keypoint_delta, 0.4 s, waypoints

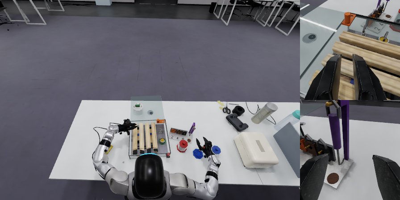R 380 911 410, -21 18 96, 98 1 21, 50. L -89 866 489, 83 38 40, 44 -1 -90, 13. Camera 1027, 1 76 65, 100 -2 0

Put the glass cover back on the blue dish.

R570485398573543517583542469 L500500500498500504502500496
